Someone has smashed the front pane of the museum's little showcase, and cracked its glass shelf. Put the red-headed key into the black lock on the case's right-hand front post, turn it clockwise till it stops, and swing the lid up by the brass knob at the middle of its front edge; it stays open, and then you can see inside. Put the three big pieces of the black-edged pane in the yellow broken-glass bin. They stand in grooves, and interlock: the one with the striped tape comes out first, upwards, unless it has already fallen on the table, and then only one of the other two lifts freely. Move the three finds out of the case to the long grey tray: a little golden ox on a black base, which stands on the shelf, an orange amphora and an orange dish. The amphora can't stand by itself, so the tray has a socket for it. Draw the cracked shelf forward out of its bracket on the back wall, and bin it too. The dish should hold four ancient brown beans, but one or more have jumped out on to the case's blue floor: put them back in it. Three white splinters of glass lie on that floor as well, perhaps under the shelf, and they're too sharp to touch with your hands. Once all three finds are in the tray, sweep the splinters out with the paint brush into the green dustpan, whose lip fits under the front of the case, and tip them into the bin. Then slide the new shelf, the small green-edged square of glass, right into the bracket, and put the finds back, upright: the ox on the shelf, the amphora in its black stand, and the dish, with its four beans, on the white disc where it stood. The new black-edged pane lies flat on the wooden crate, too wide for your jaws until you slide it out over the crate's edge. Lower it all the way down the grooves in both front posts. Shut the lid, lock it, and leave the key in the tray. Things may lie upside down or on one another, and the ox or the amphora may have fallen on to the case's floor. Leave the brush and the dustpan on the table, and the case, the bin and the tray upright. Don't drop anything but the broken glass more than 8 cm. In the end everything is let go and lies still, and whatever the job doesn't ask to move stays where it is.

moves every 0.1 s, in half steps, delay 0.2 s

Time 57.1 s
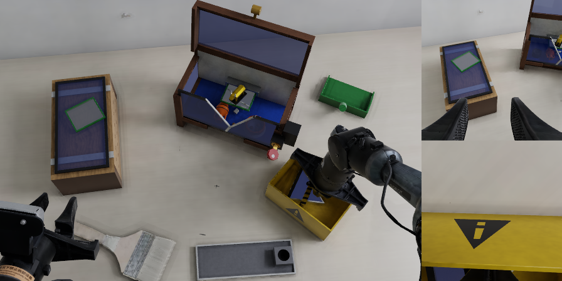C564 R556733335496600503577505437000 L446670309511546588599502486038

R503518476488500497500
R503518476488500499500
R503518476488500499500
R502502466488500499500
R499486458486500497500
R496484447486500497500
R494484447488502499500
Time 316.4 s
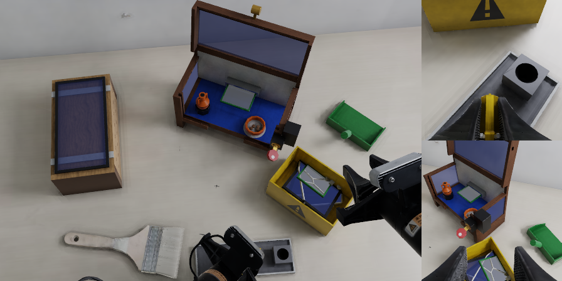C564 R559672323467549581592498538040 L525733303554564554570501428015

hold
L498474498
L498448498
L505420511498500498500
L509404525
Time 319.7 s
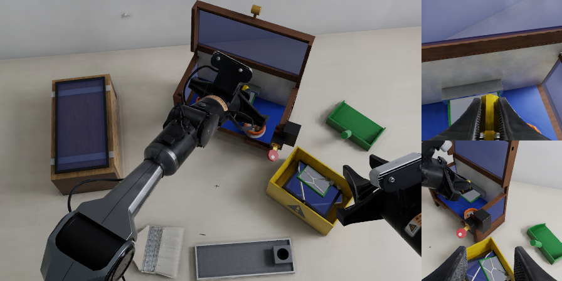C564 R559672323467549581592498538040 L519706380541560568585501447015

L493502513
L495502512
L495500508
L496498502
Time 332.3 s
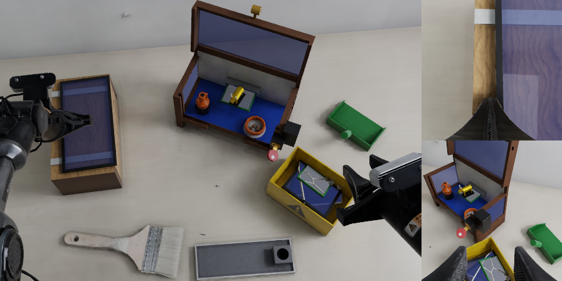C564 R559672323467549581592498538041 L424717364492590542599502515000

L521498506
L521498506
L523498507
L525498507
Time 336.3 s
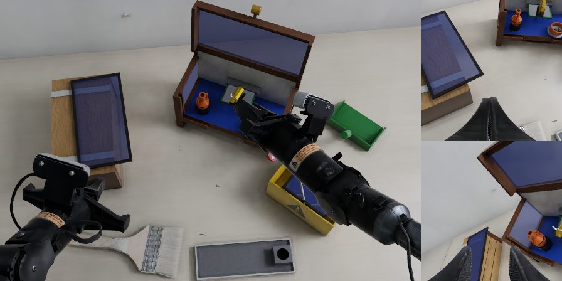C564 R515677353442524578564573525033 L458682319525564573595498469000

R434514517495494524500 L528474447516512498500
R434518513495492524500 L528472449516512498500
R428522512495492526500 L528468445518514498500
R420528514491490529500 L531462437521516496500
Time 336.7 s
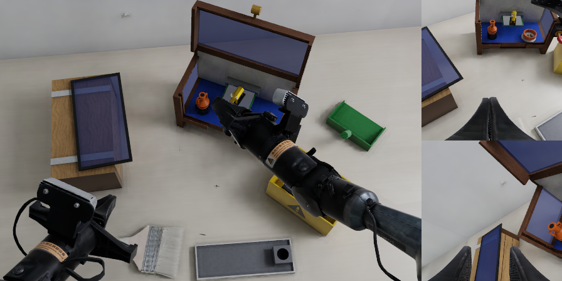C564 R505682357438520576554581522033 L465676310533556576592500460000

R433522507493492523500 L523472450517512496500
R435526503493490523500 L509486473508504497500
R429532502493490525500 L499498490
R421540502491488529500 L496502498
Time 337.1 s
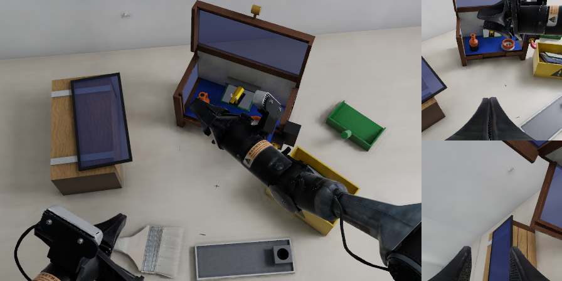C564 R495688359433516573542589519033 L470671301541548577588503452000

R438530497494490521500 L494504499
R440532494494490521495 L494504499
R437536491493490523495 L494504499
R429544490491488527500 L496502500
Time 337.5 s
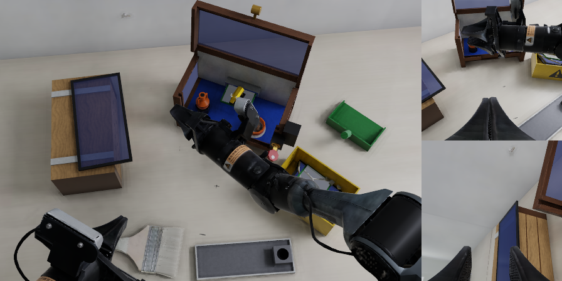C564 R485695360429512569530594514032 L471670300541548578588502452000

R443534488492490521500
R447536484492490519500
R450536483494490519500
R449536485494490519500
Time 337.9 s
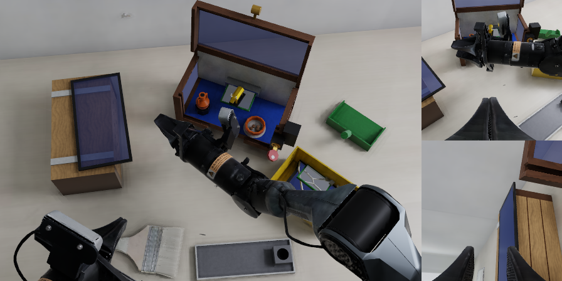C564 R476703359425508566519598509028 L470671300541548578588502452000

R456534483494490517500
R469516487497492512500
R473512487499492512500
R475510487499492510500
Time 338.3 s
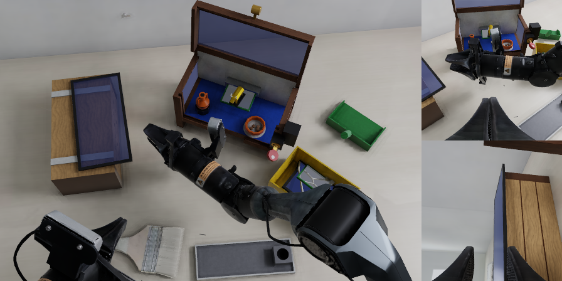C564 R470710357423506563511599505028 L470671300541548578588502452000

R475512487499494510500
R477512486499494508500
R477510486499494508500
R479508488499494508500
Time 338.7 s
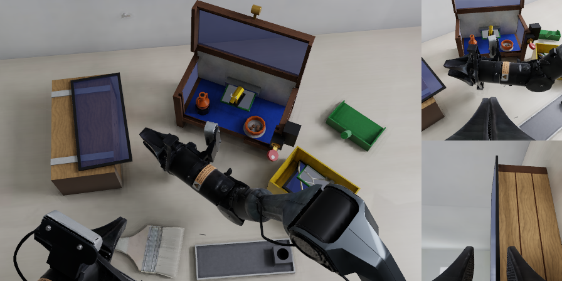C564 R468713357421504562507600503028 L470671300541547578588503452000

R481506488499494508500
R481506488499494508500
R483502488501496508500
R485498490501496506500
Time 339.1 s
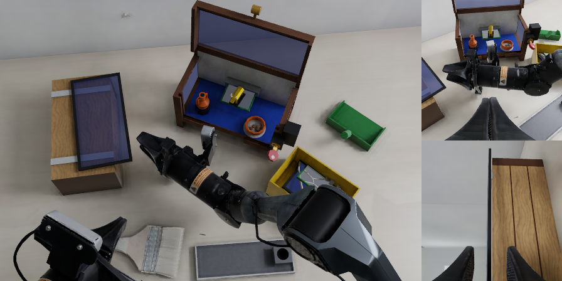C564 R466715356421503561505600501028 L470671300541547578588503452000

R489496491502496504500
R491494493
R493494493
R493494493
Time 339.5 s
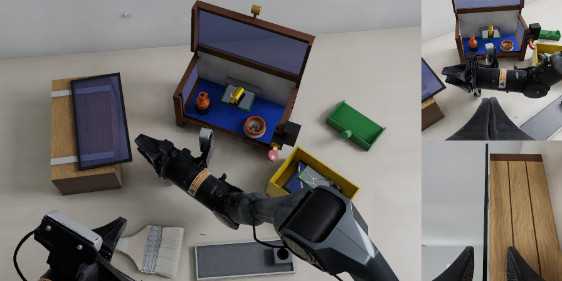C564 R465716355420502560503600501028 L470671300541547578588503452000

R492496495
R494498495
R496500498
hold
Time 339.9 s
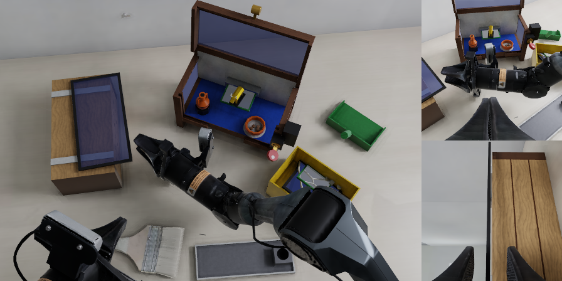C564 R465716355420501559502600501028 L470671300541547578588503452000

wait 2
R487498511
R474498519
R474500519
R476508518
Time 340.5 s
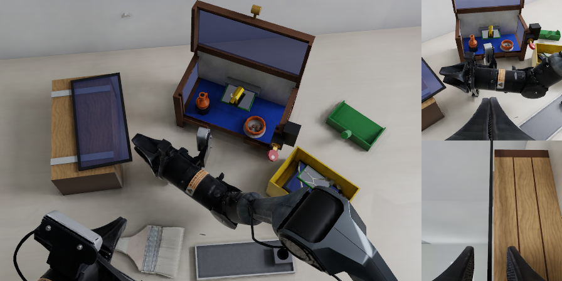C564 R463715355419499559501600502028 L470671300541547578588503452000

R480512516
R482512514
R485512512
R487510511
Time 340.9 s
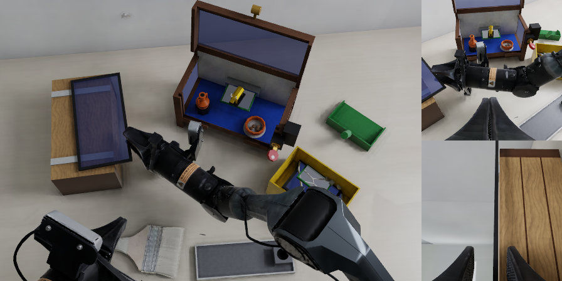C564 R459714358419498559500600503028 L470671300541547578588503452000

R487510509
R487510511
R487510511
R491510507
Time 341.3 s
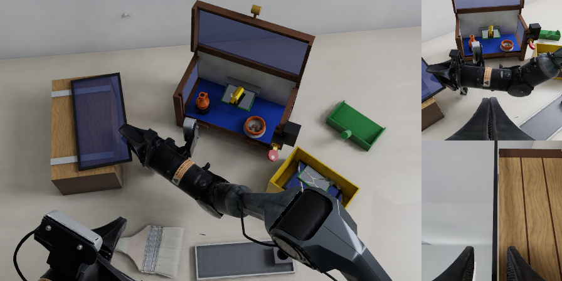C564 R457714360419498559500600503028 L470671300541547578588503452000

R496510504
R498510502
R498508500
R500508500
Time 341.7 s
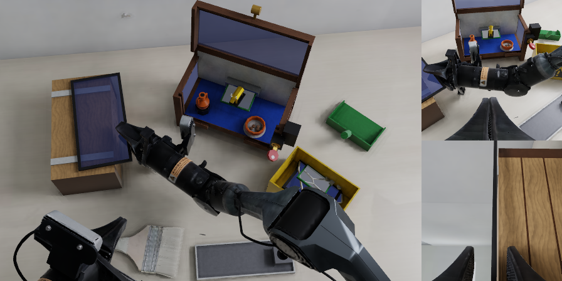C564 R456714361419499559500600503028 L470671300541547578588503452000

R500508500
R500506500
hold
hold
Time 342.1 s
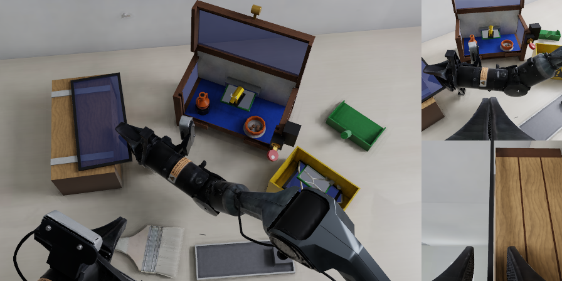C564 R455715361419500559501600502028 L470671300541547578588503452000

hold
R500498500500500500472
R500498500500500500472
R500498500500500500487
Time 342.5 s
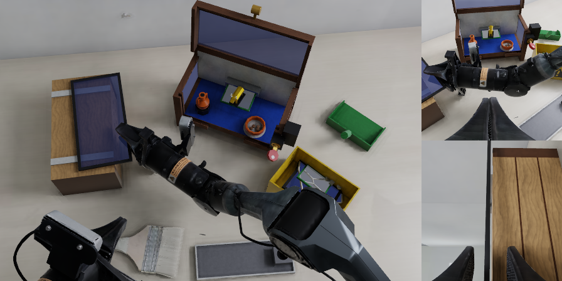C564 R455716361419501559502600501021 L470671300541547578588503452000

R502506500
R502504500
R500504500
R500504500
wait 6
R502470500502500500497
R502440500
R496416500507502493497
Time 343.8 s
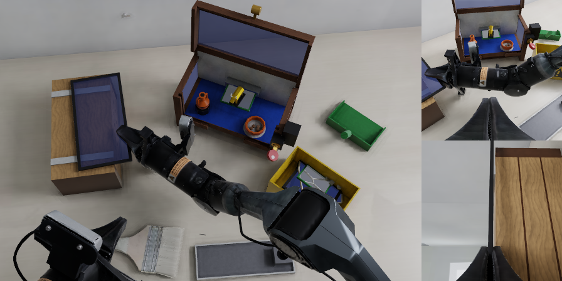C564 R455715361419500559502600502004 L470671300541547578588503452000

R490398499513502487497
R488394503522504482497
R487392507528504481497
R498392518531506477497
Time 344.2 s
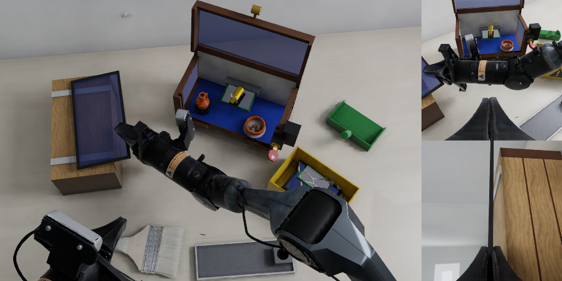C564 R455711361420510559513599500004 L470671300541547578588503452000

R509394527531506475497
R517396530531506473497
R525398533531504471497
R534400536531502469497
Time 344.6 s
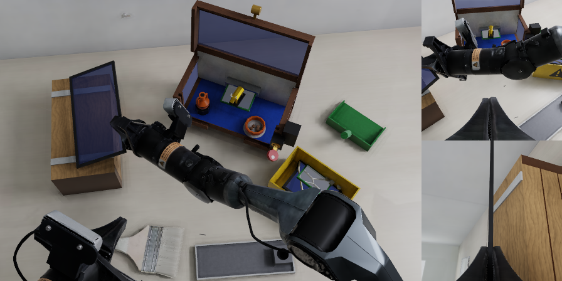C564 R454705361423521560534594510004 L470671300541547578588503452000

R540402537530500467497
R543404533530498467497
R543406527528494467497
R548408523528490467497
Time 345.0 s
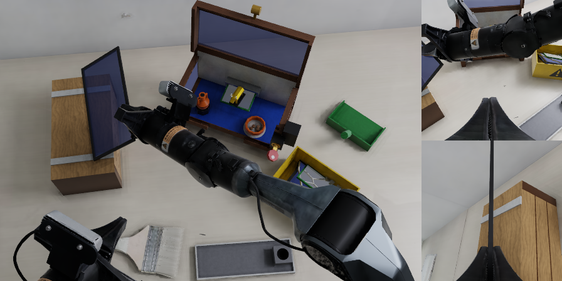C564 R460699365429534562556581520004 L470671300541547578588503452000

R550410521526488467497
R552412518526482467497
R553414514525478469497
R553414508525474471497
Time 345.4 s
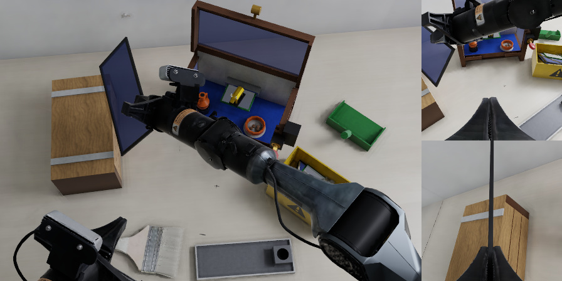C564 R468695367435547560573562529004 L470671300541547578588503452000

R555416508525472473497
R558418504525470475497
R560420502525468476497
R560420500524468478497
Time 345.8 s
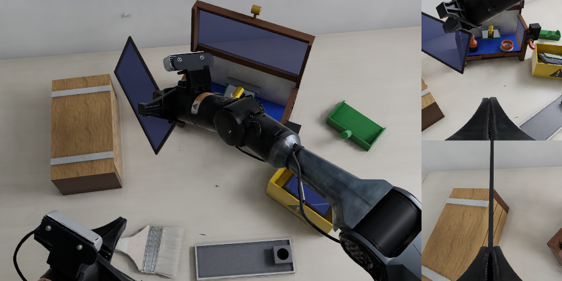C564 R477690366437558552578543546004 L470671300541547578588503452000

R561422498524466480497
R559424498524466484497
R557428496524464486497
R557428496525464491497
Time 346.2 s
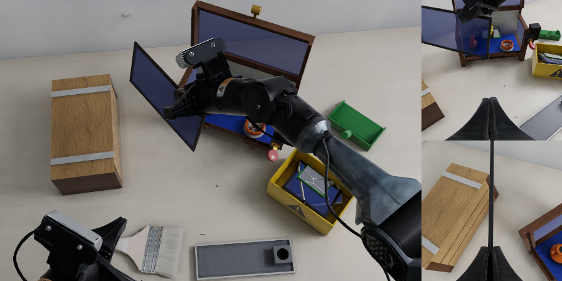C564 R488686364438566542572527564004 L470671300541547578588503452000

R557430494525464493497
R563430495527462495497
R567432495529462495497
R574442504528466497497
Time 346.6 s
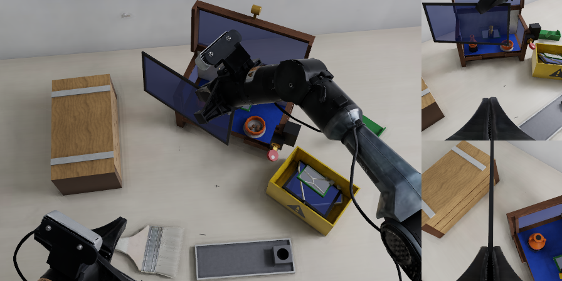C564 R498682361436570532557515580004 L470671300541547578588503452000

R571452512526474501497
R563460517522482502497
R549466515518488504497
R531478511515492506497
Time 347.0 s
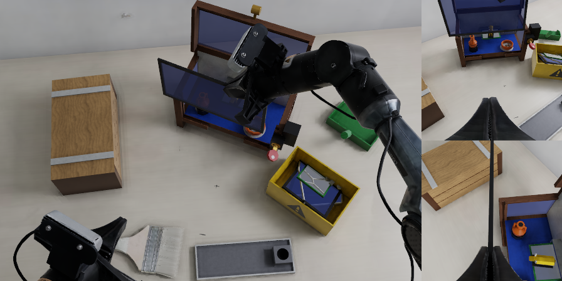C564 R511678361434571526541505591004 L470671300541547578588503452000

R519484510513496507497
R513488509511498507497
R509484513511502507497
R504480515511504507497
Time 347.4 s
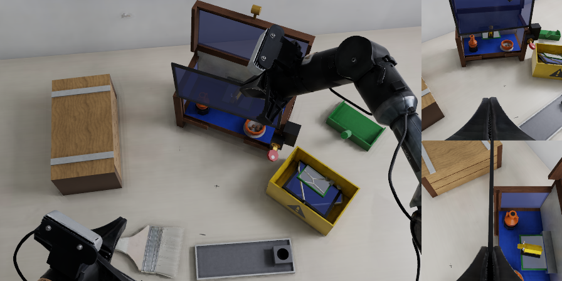C564 R517680362433571523535501594004 L470671300541547578588503452000

R500480516511504507497
R500480518511506509497
R500482518511506509497
R500482518511508509497
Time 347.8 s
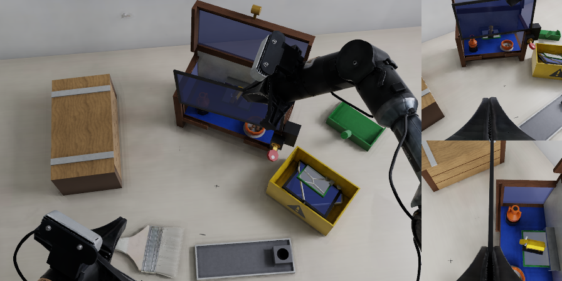C564 R517683361433571522533501595004 L470671300541547578588503452000

R500476520511508507497
R500470520511508507497
R500466518511506507497
R500466518511506507497
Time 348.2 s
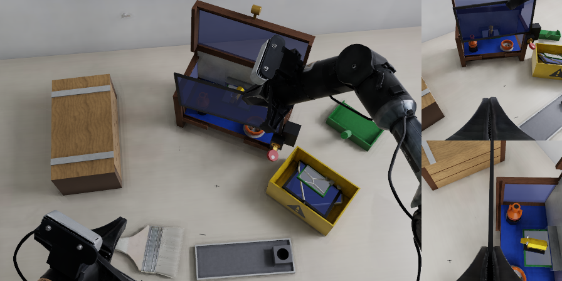C564 R518685361433571522533501594004 L470671300541547578588503452000

R498466518511506507497
R500470516509506507497
R501476512508504505497
R501482510506504505497
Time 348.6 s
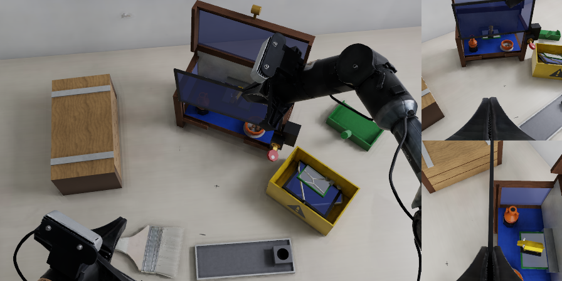C564 R517684362432569524534500594004 L470671300541547578588503452000

R500492504
R498498500
hold
R500504498
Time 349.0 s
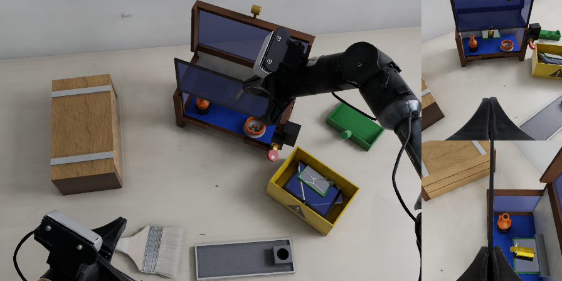C564 R517681364431567528536498593004 L470671300541547578588503452000

R500504498
R500504498
R500504498
R498504498
R500504498
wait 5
R500506498
R502510498498498500497
R502512500
R502512500
R500516500
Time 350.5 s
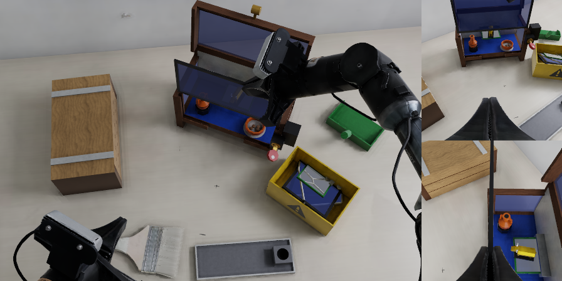C564 R518681364431567528536498593004 L470671300541547578588503452000

R500518500
R500514502
R500510504
R499506506
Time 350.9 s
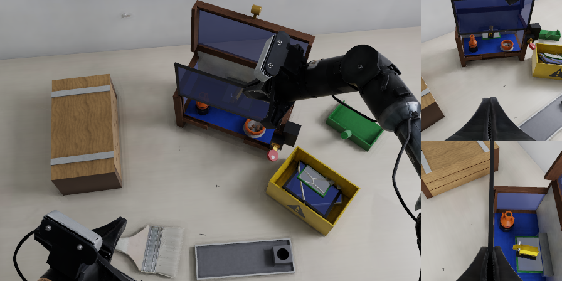C564 R518683363431567527534498594004 L470671300541547578588503452000

R501506508
R501504506
R500502504
hold
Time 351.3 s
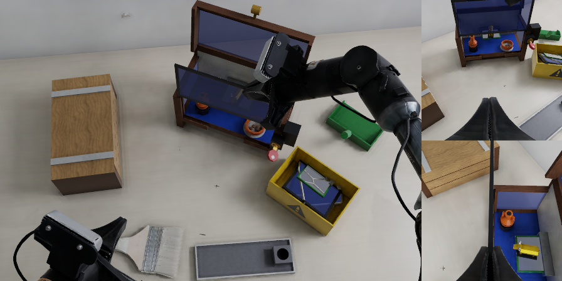C564 R518684363431567527535499594004 L470671300541547578588503452000

hold
R500500502
R500502502
R500504502
R500504502
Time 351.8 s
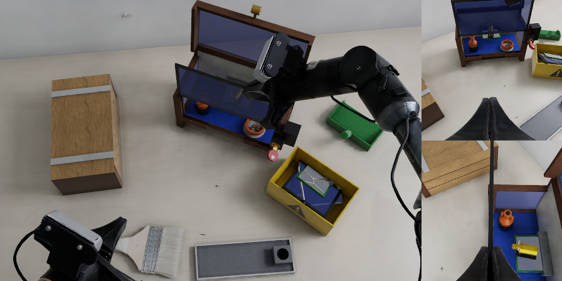C564 R518684364431567527535499594004 L470671300541547578588503452000

R500506502
R500508500
R500510498
R502512500
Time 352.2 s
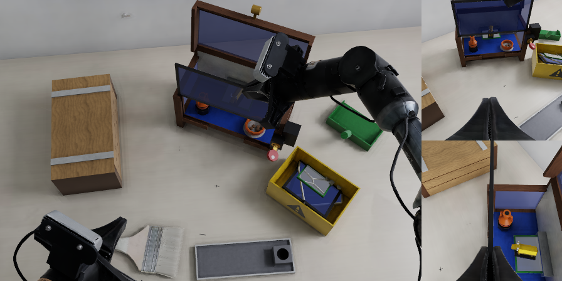C564 R518684364431567527535498594004 L470671300541547578588503452000

R502510500
R500510500
R500508500
R500508500
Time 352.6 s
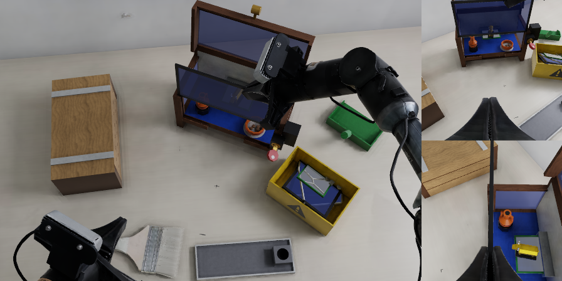C564 R518685364430566527535499594004 L470671300541547578588503452000

R500508500
R500508500
R500508500
R500508500
R504504500
R508500503
R508500503
R506502501
R506504501
R506506501
R506506501
R504506500
R504504500
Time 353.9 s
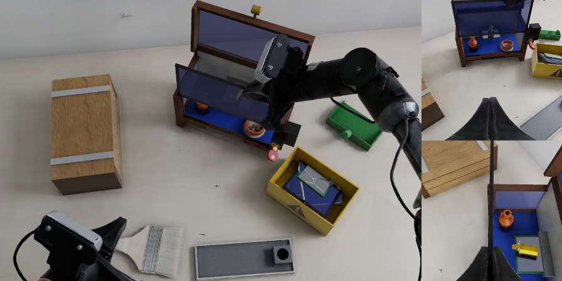C564 R518685364430566527535499594004 L470671300541547578588503452000

R504504500
R504506500
R504504500
R504504500
R504504500
R504504500
R504504500
R504504500
R504504500
R504504500
R504504500
R504502500
R502502500
hold
R502496502
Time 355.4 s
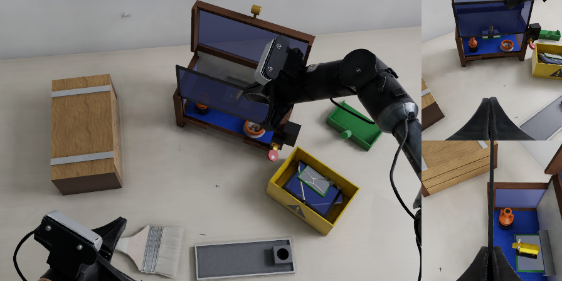C564 R518686364430567527535499594004 L470671300541547578588503452000

R502496502
R502496502
hold
R502496502
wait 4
R498504498
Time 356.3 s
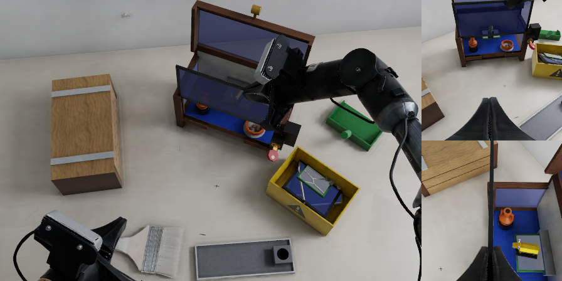C564 R518686364430567527535499594004 L470671300541547578588503452000

R494512495
R494514495
R494520495
R492524495
R492528495500498498497
R492524495
R492526497
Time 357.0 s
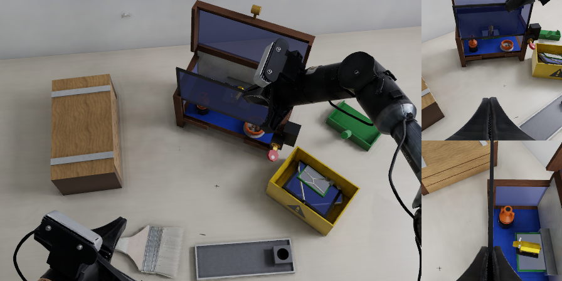C564 R518688364430567527535499594004 L470671300541547578588503452000

R492532497
R492536497
R492538497
R494530495
